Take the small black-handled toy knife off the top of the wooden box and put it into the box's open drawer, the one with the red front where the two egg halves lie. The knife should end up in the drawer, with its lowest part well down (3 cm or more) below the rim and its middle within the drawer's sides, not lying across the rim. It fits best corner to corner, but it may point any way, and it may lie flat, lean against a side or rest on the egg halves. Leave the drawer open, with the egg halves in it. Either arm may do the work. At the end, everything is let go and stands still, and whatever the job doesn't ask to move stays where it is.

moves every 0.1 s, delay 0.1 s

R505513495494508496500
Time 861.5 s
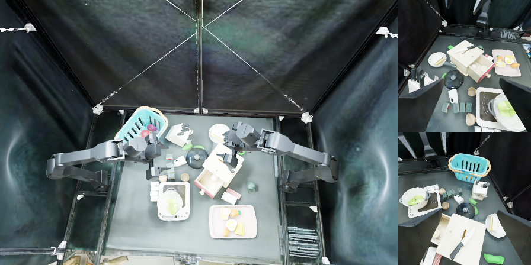C567 R518759346429566524532500595087 L466765334579561511513501401086

R511525491488516491500
R515534488485522487460
R516537488486524486460
R516538487489524486469
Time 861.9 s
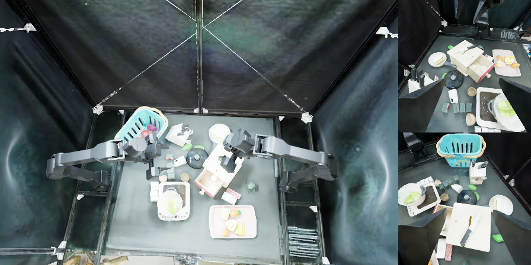C567 R523771342448581528556508583050 L466765334579561511513501401086

R516539487490523485491
R515537488493521487508
R514536489494520488500
R511532492496517491500
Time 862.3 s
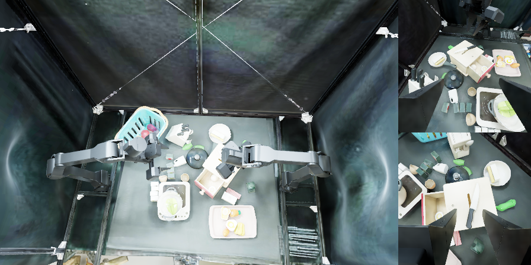C567 R529786337473591531579503561039 L466765334579561511513501401086

R509530493497513493500
R505524495499508496500
R503520497499505498500
R501511499
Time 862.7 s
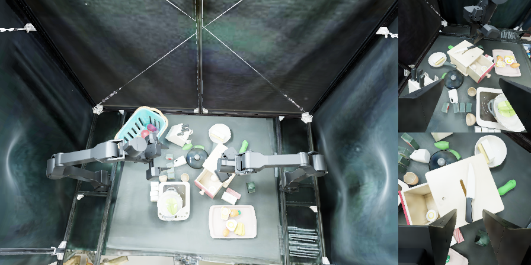C567 R531797335483594531587499550039 L466765334579561511513501401086

R500504500
hold
hold
R499506501
R499512503
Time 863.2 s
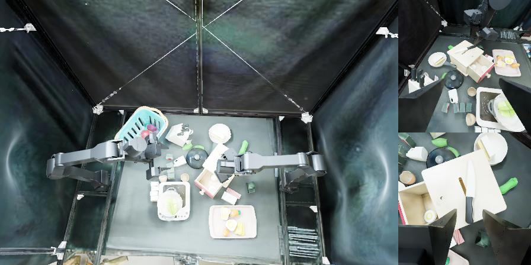C567 R531798335484594531587499549039 L466765334579561511513501401086

R500515503
R500514502
R500512501
R500510501
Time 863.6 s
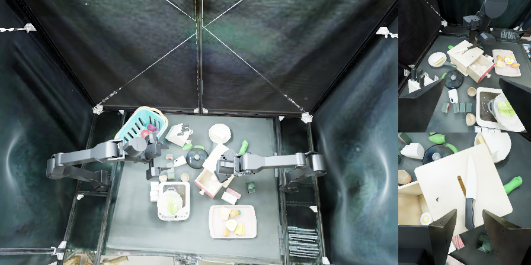C567 R531804336484594531587499549039 L466765334579561511513501401086

R500509501
R500508501
R500506500
R500504500
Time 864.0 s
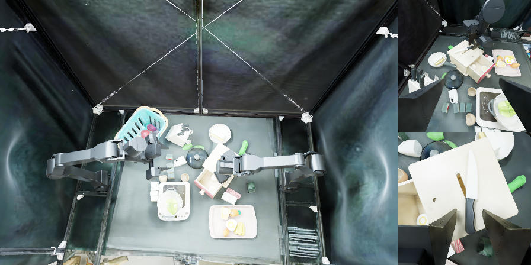C567 R531807337484594531587499549039 L466765334579561511513501401086

R500502500500499500461
R501502500500499500461
R500500500500500500476
R500500500500500500488
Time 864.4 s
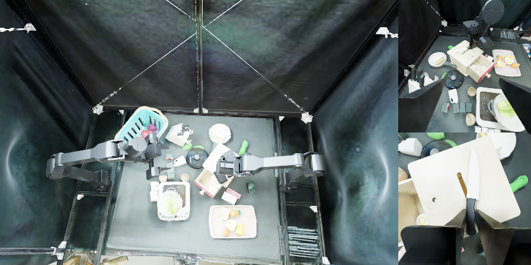C567 R531807336483594531587499550012 L466765334579561511513501401086

R500500500500500500489
R501501500500500500489
hold
hold
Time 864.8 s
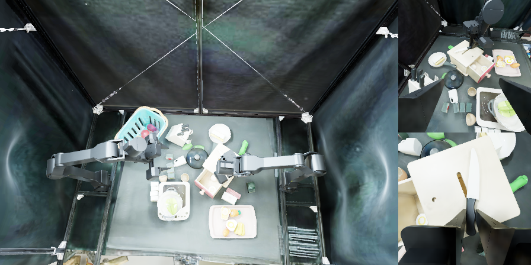C567 R531807336483594531587499550012 L466765334579561511513501401086

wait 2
R496490495499501499490
R491479491497502499490
R480473480493504499490
R473473471490505498490
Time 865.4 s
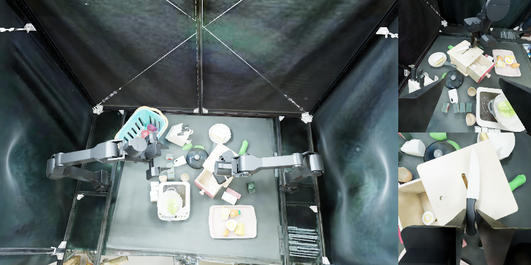C567 R528801333486595528588499548012 L466765334579561511513501401086

R467477465487507498490
R466481465485510497490
R469489469483512496490
R472495471481513495490
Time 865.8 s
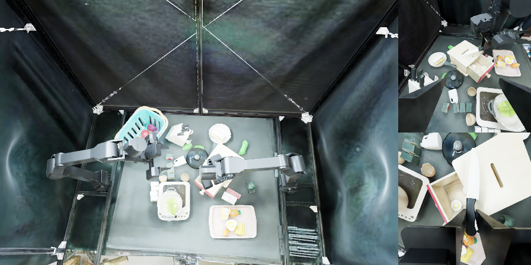C567 R515794320493599510593503535012 L466765334579561511513501401086

R477500478482513496490
R481501482484512497490
R486503487487510497490
R488503489488509498490
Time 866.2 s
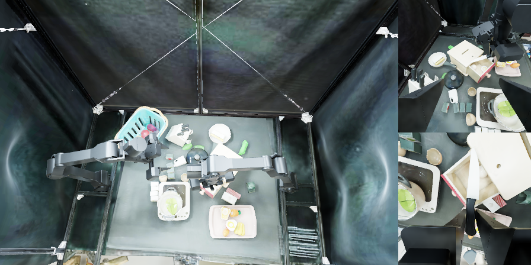C567 R507795312499599488598504519012 L466765334579561511513501401086

R491502492491507499490
R493501494493505500490
R496500497496502501490
R498500499
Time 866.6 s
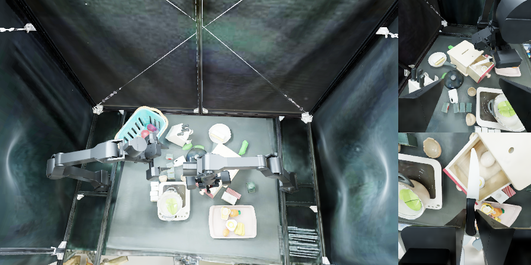C567 R504797310498598478599504511012 L466765334579561511512501401086

hold
hold
hold
R503506504500502499490
R507514508500503498490
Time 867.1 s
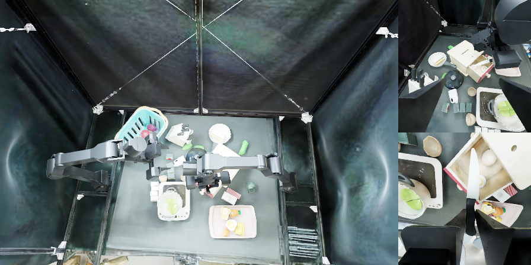C567 R505797311498597478599504510012 L466765334579561511512501401086

R509521510502503497490
R509523511503503498490
R508522511504503498490
R507522510504503498490
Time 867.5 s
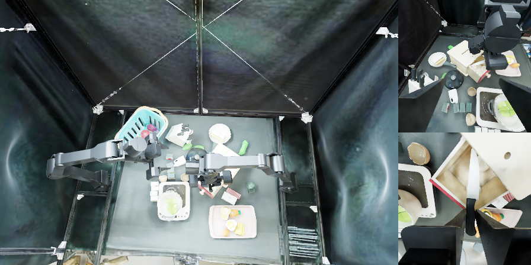C567 R509806315501598481600500506012 L466765334579561511512501401086

R505520508505503498490
R504520507506502499490
R502518506507501499490
R502517505507501499490
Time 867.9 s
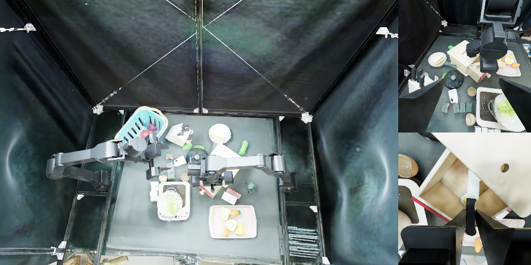C567 R510814318503599488600498503012 L466765334579561511512501401086

R501514503507501499490
R500513502506501499490
R499511502505500499490
R500510502505500499490
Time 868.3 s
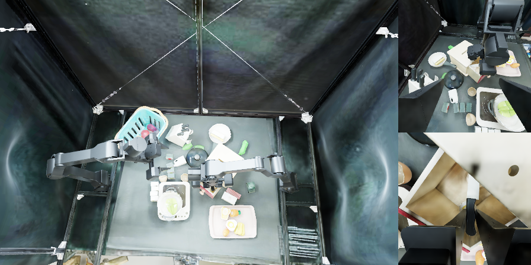C567 R511819319504600497600496502012 L466765334579561511512501401086

R500508501504500499490
R499506500503500499490
R499503500
hold
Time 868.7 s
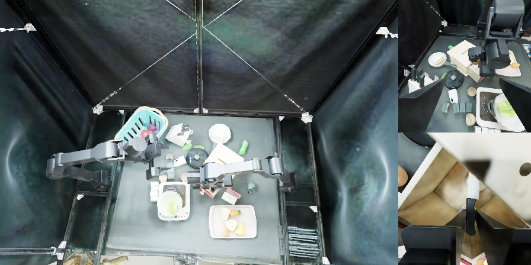C567 R511822319505600501600495502012 L466765334579561511512501401086

hold
hold
R500500500500500500514
R500500500500500500513
R500500500500500500512
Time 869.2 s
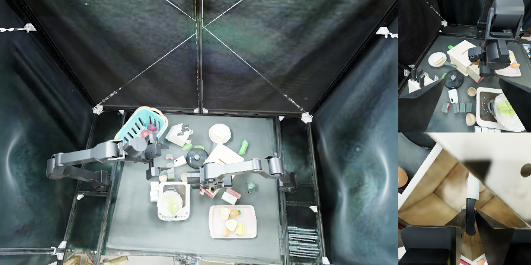C567 R511822319505600501600495502028 L466765334579561511512501401086

hold
hold
hold
hold
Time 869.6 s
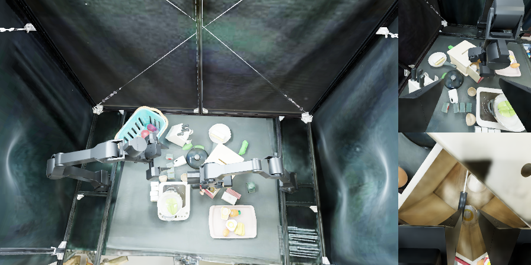C567 R511822319505600501600495502023 L466765334579561511512501401086

hold
R500487500
R500474500
R500463500
R500459500
R501460500
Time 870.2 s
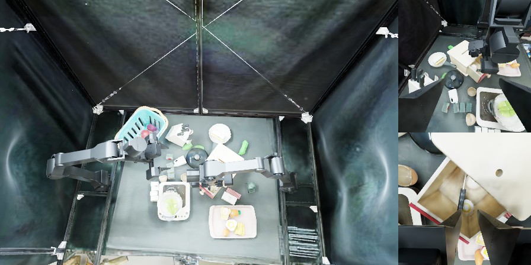C567 R510809319505600501600495502023 L466765334579561511512501401086

R502463500500500502500
R508471500500500505527
R512476500500500507527
R514483500500500507513
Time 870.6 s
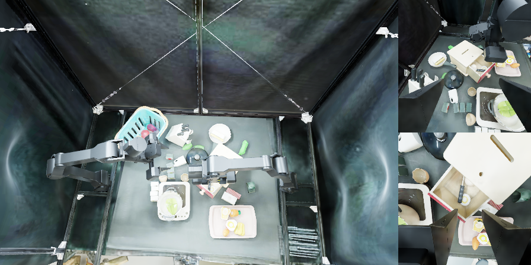C567 R513797319500600501600500502054 L466765334579561511512501401086

R513487500500500508500
R507494501500500505500
R502498501
hold
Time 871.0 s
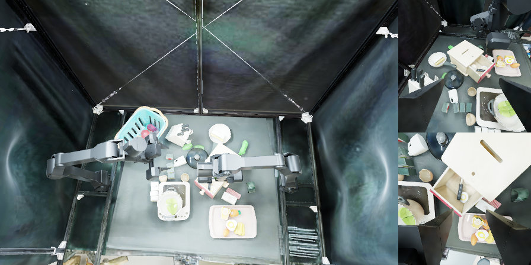C567 R516793319493600501600507502050 L466765334579561511512501401086

hold
hold
hold
hold
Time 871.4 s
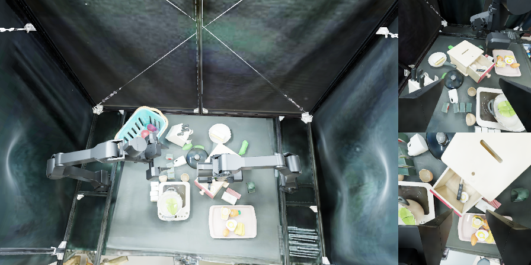C567 R516793319493600501600507502050 L466765334579561511512501401086

hold
hold
hold
hold
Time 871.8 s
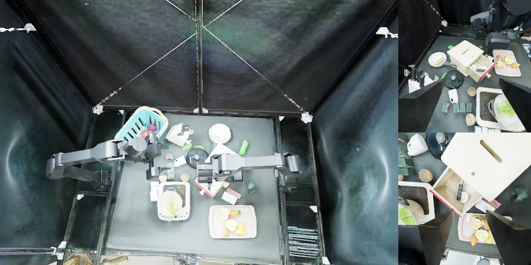C567 R516793319493600501600507502050 L466765334579561511513501401086

hold
hold
hold
hold
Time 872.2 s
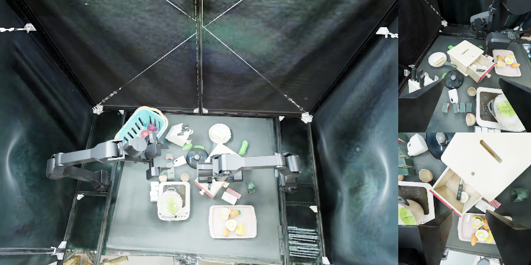C567 R516793319493600501600507502050 L466765334579561511513501401086

done
